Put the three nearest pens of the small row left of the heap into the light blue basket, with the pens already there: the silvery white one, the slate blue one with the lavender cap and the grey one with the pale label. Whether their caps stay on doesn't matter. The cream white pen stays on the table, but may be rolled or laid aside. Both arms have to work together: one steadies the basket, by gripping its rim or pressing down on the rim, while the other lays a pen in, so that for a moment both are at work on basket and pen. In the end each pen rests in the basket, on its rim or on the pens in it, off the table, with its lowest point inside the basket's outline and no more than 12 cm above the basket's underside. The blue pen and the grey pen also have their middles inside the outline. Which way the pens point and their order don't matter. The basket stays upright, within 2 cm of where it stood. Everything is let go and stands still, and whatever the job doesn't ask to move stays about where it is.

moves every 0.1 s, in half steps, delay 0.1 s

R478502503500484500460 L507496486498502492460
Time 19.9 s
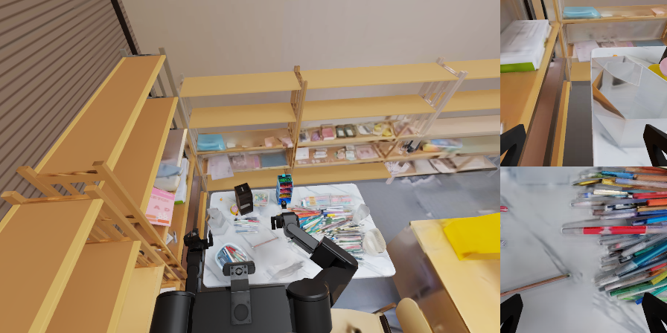C548 R537783399496595531600502506099e594743335 L424782392494535593600503505099e419782271

R454502503502466500460 L518486475499504484460
R442502504504462502460 L518480465499504482460
R441502508504462502460e494470534 L514480463499504482460
R443506509502462500472e494464538 L516478465501504482460
R455502511504462496488 L518478465501504482468
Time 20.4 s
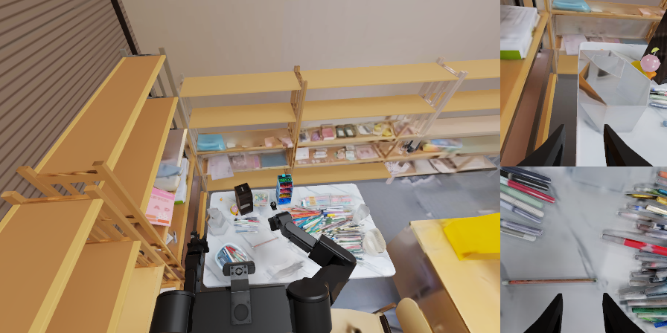C548 R523783398483594530593505535027e593742338 L427781386503539592599490501022e419781266

R459508510502464498500 L518480465501502480488
R454514505502462498500 L518480465499502480500
R443508509502464500500 L520482465499504480500
R443506509502464500500e476476539 L518480465501504482500
R445508511502462500500e476474539 L518484465499502482500
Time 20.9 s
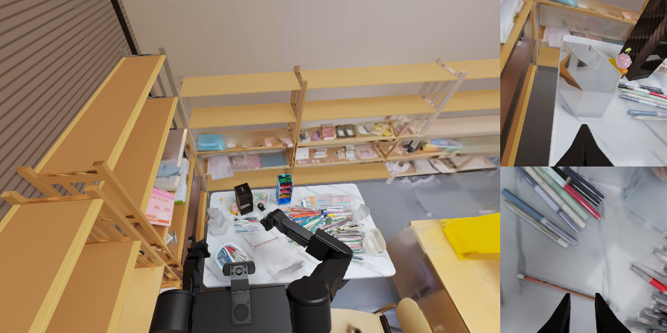C548 R511784400473593525576504565020e589738345 L432778378514540591596473497000e421781259

R453508511504462498500 L520484467499502480500
R453512511502466500500 L522484467501502480500
R451514507500464500500 L518486467499502482500
R453514509502464500500 L520490467499504482500
R457514511502464500500 L520488469501502482500
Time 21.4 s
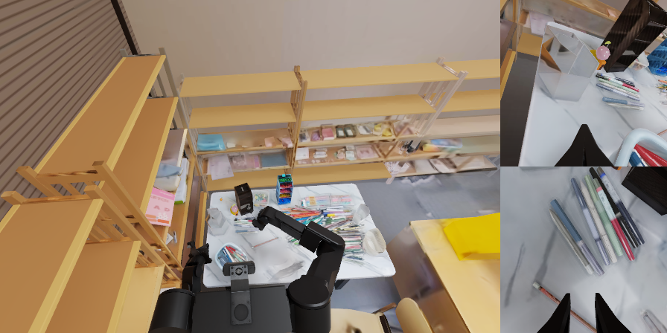C548 R497785400463592516548503588020e582734353 L438777370524539589590457494000e424779252

R463518510502464498500 L520492467499502480500
R467522512502466498500 L524492467497502480500
R475526513502464498500 L522492469499502482500
R481532513502464498500 L524490471499502480500e502488470
R489536513504468496500 L520494469497502482500e498486470
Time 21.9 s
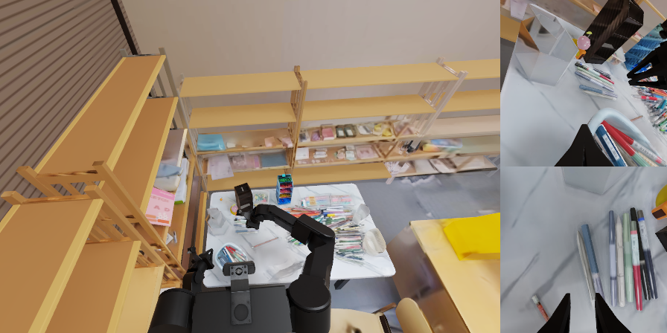C548 R486788400457590504513502599020e573731360 L444776363534537587581442493000e427777246

R491538511504468496500 L528492468499506482500
R498536508500480498500 L522492475501506488500
R503534512 L515496483500504492500
R509530509 L513492491502502492500
R506528500 L511494491
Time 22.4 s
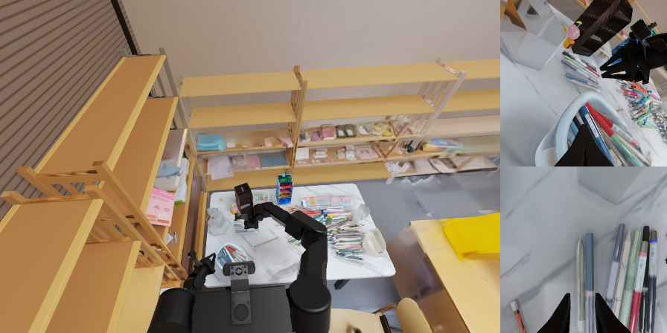C548 R484795402456590498496500600020e566729363 L448776358540534585574433492000e427775240

R502524496 L511494491500502494500e491494491
R500526494 L511494491e487494491
R502530492 L511494491502502498500
R504532492 L507494490500502496500
R505524490 L506494492
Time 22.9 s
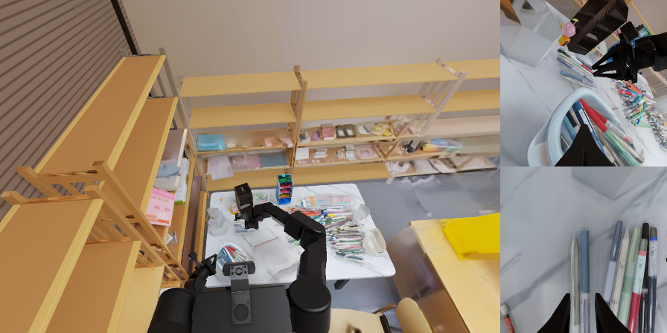C548 R484798403456590499496499600020e564730364 L450776356542532585571430492000e426775239

R502518492 L502494496
R502514492 L502494496
R502512492 L502494496
R502512492 L502496496
R502512492
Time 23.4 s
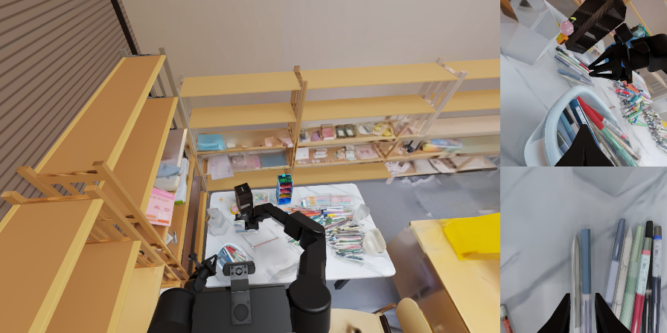C548 R484799403456590499496500600020e564730363 L450775356543532585570429491000e426774238

R500510494
R500506496
hold
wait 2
R500504496 L500504500498500498500
R498508492 L498506500496502494500
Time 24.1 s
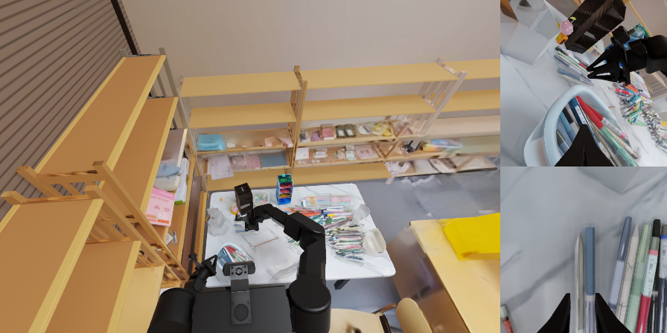C548 R484801402457590498495500600020e564731363 L450775355543532585570429491000e426774238

R495510488 L496510500494502494500
R493508486 L492514502494502496500
R491504487 L492514502494502494500
R489502485 L486516503492500496500
R489502487 L486516505492500496500
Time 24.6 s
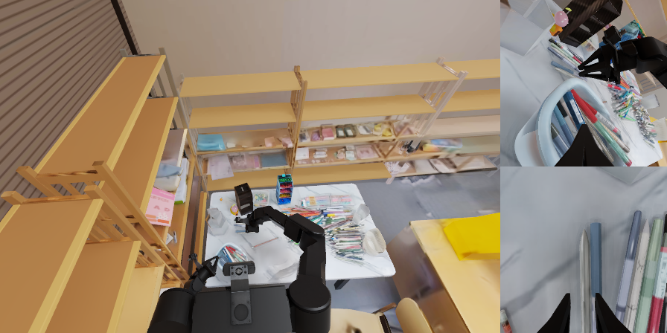C548 R485804400458591498496501600020e564732363 L452776354548532582564424492000e425774238

R491504489 L486514505494500494500
R492506494 L486516505494500494500
R492506496 L486514505494500496500
R492504496 L488514507
L487514509
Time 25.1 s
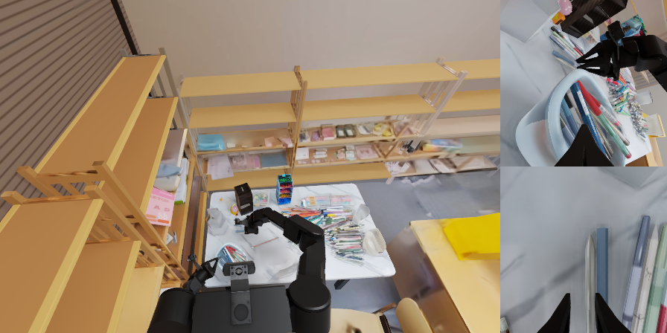C548 R483805399457590498495500600020e563733362 L451779353552533579559420494000e423774238

L489516509
L487516509
L490518507
L490518507
L490518507
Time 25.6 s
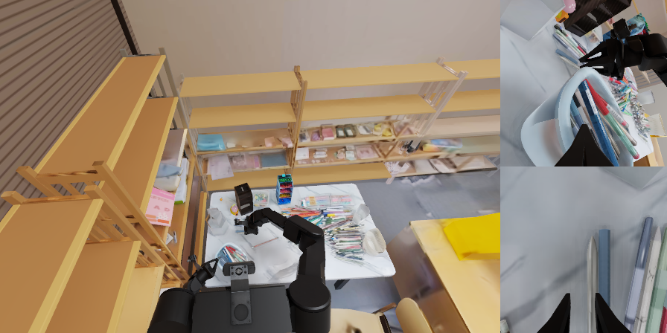C548 R483806399457590497495500600020e563733362 L451781353552533579559420494000e423773238

L490518505
L490520505
L490524505
L500500500500500500500
hold
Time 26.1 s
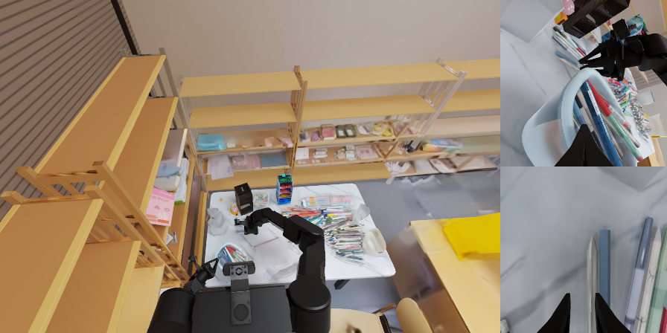C548 R483806399457590497495500600020e563733362 L451782354552531579559420492000e423773238

hold
L498502504
L498502504
R500504500 L498502504
R502510502
R504514502500502500500
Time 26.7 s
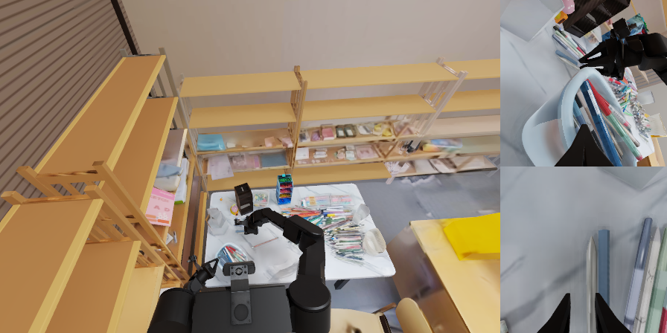C548 R483806399457590498495500600020e563734362 L451782354553531579559420493000e423773238

R504516500
R504516496
R502514498
R500510498
R500510498
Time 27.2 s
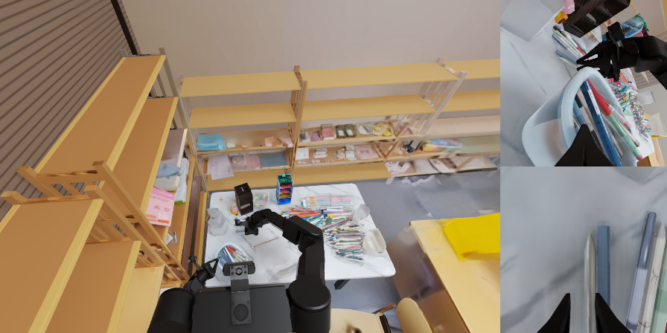C548 R484809399457590498496500600020e562734362 L451782354553531579559420493000e423773238

R500512494
R502512492
R503512490
R503512488
R503518488
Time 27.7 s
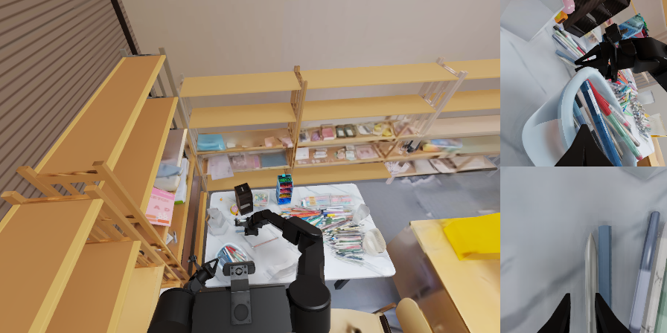C548 R483810399456590499496499600020e562735362 L451782354553531579559420493000e423773238

R503522486
R503528486
R505532486
R505528484496502496500
R505516490
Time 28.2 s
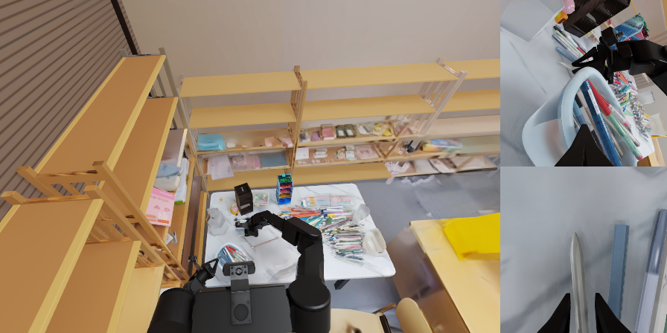C548 R483812399456590499495499600020e561736362 L451782354553531579559420493000e423773238

R500500500500500500500
hold
hold
hold
R502500500500500500486
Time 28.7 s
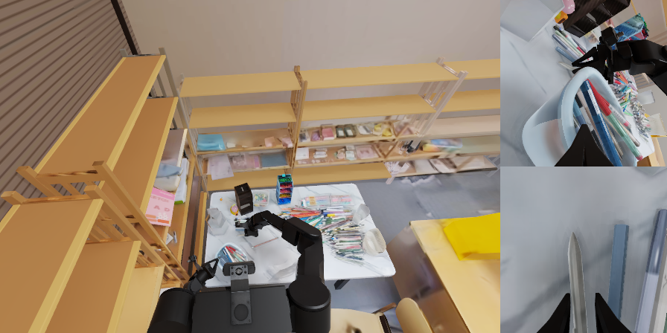C548 R483812399456590499496499600020e561736362 L451782354553532579559420493000e423773238

R500500500500500500486
R502500500500500500495
hold
R498470494500508498500
R497442488500514498500
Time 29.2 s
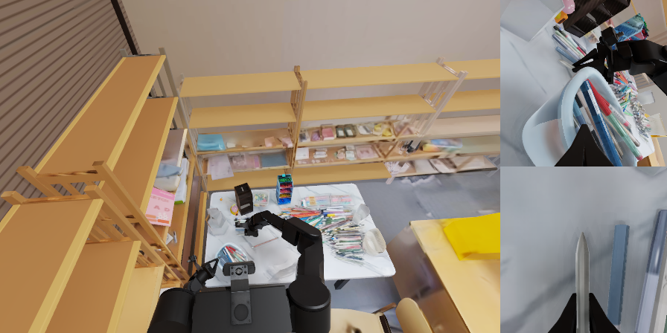C548 R484812399458591500497499600010e562736361 L451782354553532579559420493000e423773238

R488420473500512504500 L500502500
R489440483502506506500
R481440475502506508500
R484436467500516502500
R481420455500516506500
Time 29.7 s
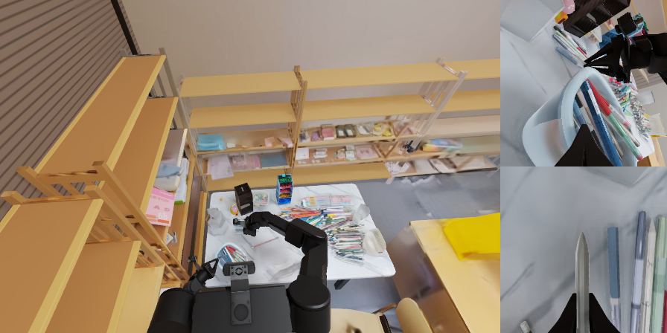C548 R483801396462592505511500599010e567736359 L451782354553532579559420493000e423773238

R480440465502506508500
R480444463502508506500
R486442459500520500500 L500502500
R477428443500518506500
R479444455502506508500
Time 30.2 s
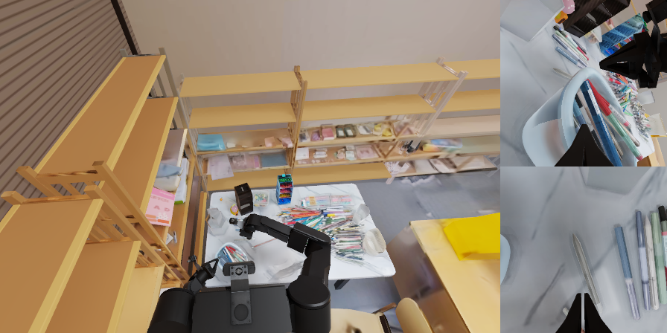C548 R480789388465593511529500596002e570739356 L451782354553531579559420492000e423773238

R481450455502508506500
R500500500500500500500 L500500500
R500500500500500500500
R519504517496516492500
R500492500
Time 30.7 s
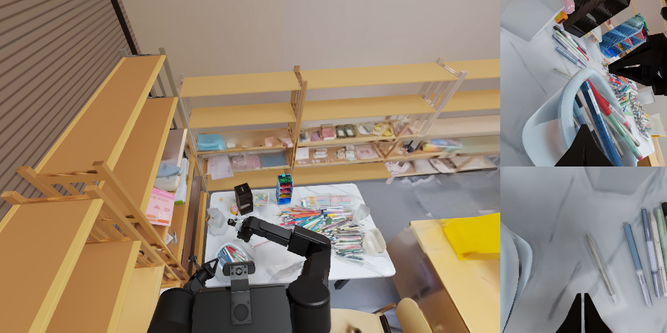C548 R479785384466593512535501593002e571741355 L451782354553531579559420492000e423773238

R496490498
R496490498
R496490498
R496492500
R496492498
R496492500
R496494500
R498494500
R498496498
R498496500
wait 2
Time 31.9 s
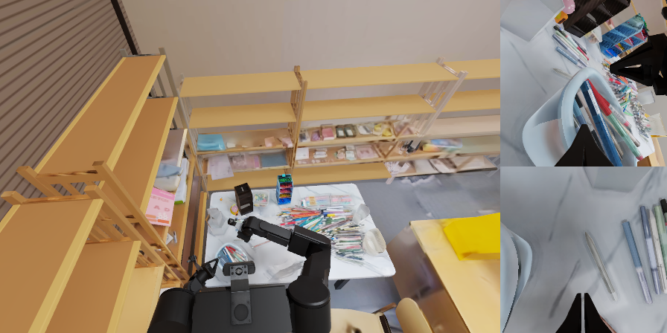C548 R479785384466593512536501593002e571740355 L451782354553532579559420493000e423773238

hold
R501510512502484504518
R501520522502468506518
R521546543500470500510
R527564554502472498500
R530578542498478496500
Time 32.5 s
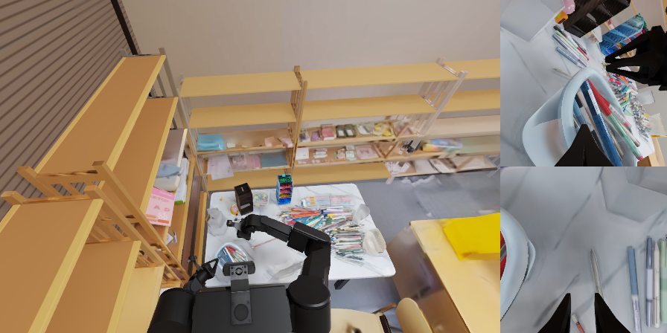C548 R476786385456589505510500599019e570738357 L451782354553532579559420493000e423773238

R526574536498484494500
R516558527500488494500
R513542523500492494500
R515536517
R515534515
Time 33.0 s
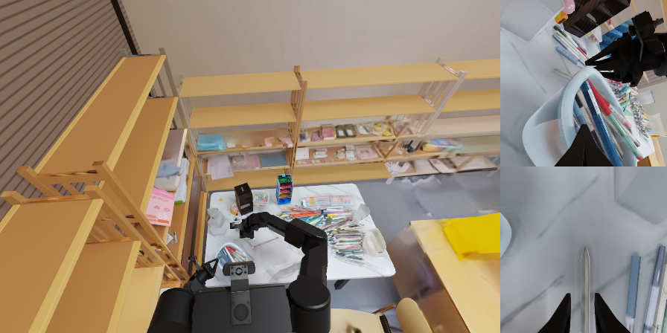C548 R477798390455589498494500600019e566736360 L451782354553532579559420493000e423773238

R514532507
R510532503
R510532503
R510534501
R512536499
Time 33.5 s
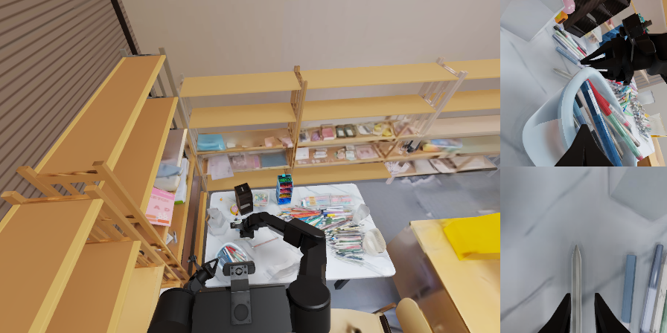C548 R477801392455589499495498600019e565736360 L451782354553532579559420493000e423773238

R512532497
R512526497
R512522497
R512520497
R512520497
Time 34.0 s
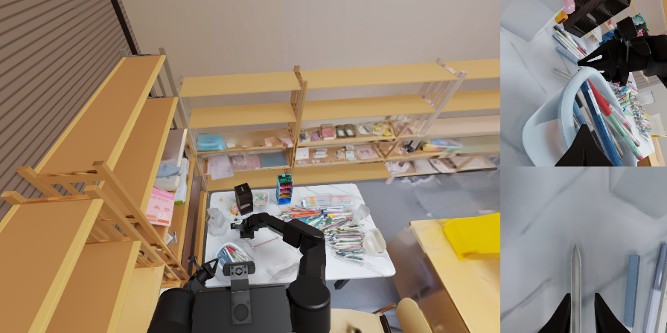C548 R478803392455589499495498600019e564737360 L451782354553532579559420493000e423773238

R510514499
R506508500
R502504500
hold
hold
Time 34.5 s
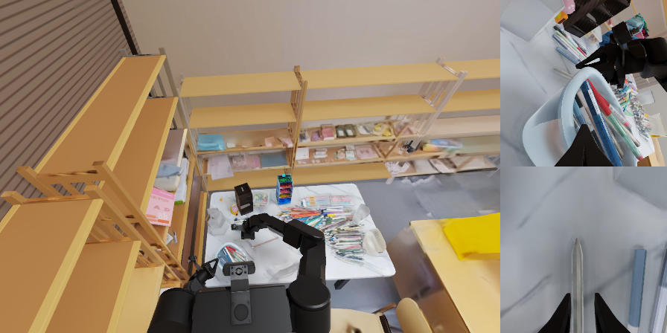C548 R479806392457590499495499600019e564737360 L451782354553532579559420493000e423773238

hold
R502506498
R504512496
R504512496
R504514496498498500500
R504512498
R504512500
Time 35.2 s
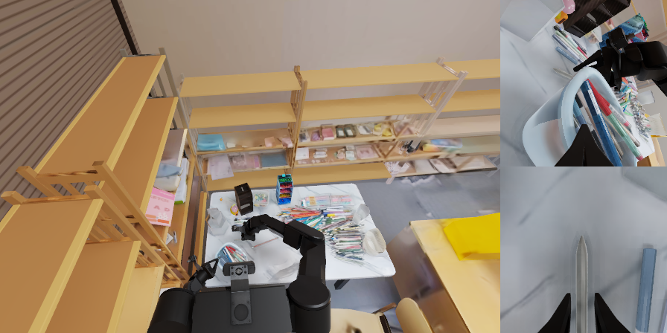C548 R479808391456590498494500600019e564738359 L451782354553532579559420493000e423773238

R500512498
R498514498
R498512498
R498512500
R500514500
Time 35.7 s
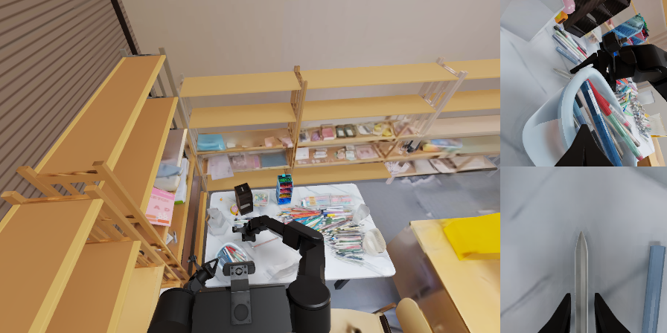C548 R480811391456590498494500600019e563739359 L451782354552532579559420493000e423773238

R500512500
R500514498
R500500500
R500500500500500500500
R500498500
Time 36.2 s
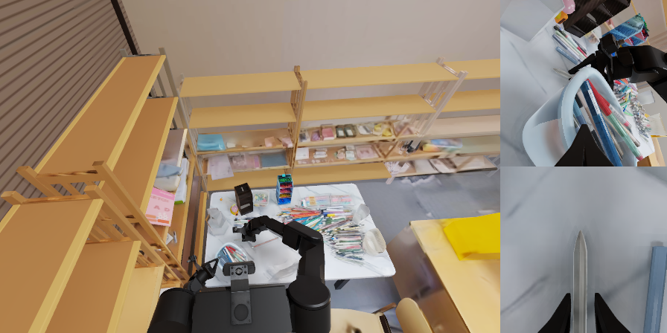C548 R480812391456590498493499600019e563739359 L451782354552532579559420493000e423773238

R502496500
hold
R500496500500500500487
R500496500500500500487
R500496502500500502494
R502496502
R500454498500508500500
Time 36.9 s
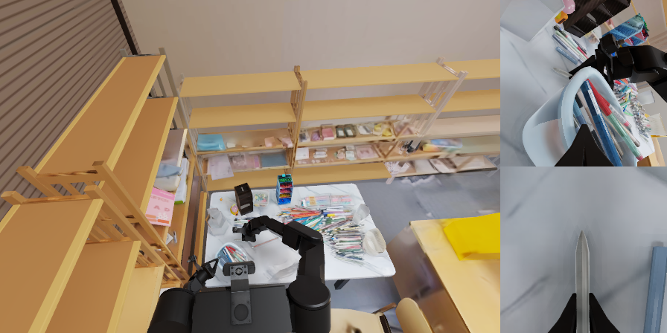C548 R480812391456590498493499600010e563739359 L451782354552532579559420493000e423773238

R496412492500514498500
R487384479504514504504
R480380473504518506500
R473386456502522506500
R471396446504524506500
